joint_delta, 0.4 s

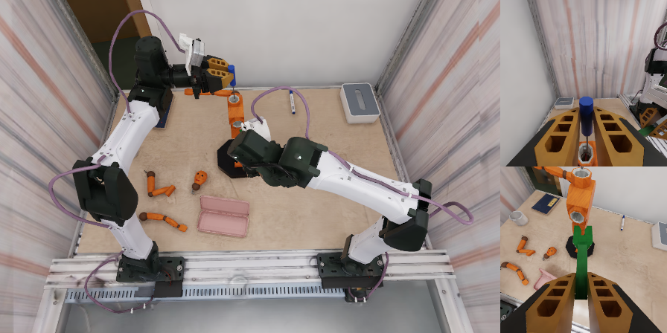R joints 66 86 93 -63 35 36, 231 -20 306, 70 18 -69, 30 -95 6, 13. L joints -14 101 96 8 74 0, 387 46 432, 3 -100 2, -100 -3 -5, 15. Camera -171 4 939, 50 -1 -87, -2 -100 0

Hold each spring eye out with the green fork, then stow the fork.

R450500577529440413487 L500500500500500500485
